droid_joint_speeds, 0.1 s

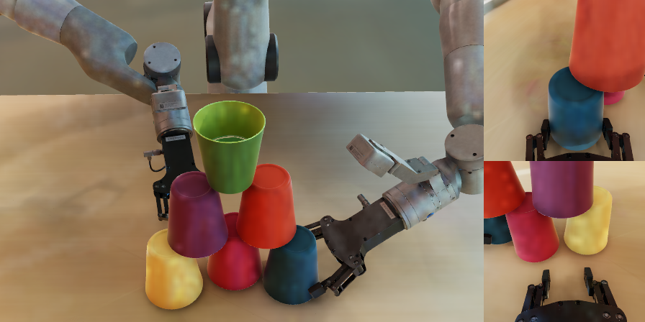R joints 35 43 -83 -105 64 -3 -51, 479 -90 25, 88 19 -44, 21 -98 0, 45. L joints -53 27 73 -42 -47 -9 -51, 566 71 21, 30 -85 -43, -94 -33 0, 66. Camera 985 -29 556, -77 2 -64, 3 100 0

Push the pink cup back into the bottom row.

[-0.01, -0.43, -0.02, 0.08, -0.06, 0.14, -0.38, 0.38, 0.00, 0.00, 0.00, 0.00, 0.00, 0.00, 0.00, 0.22]
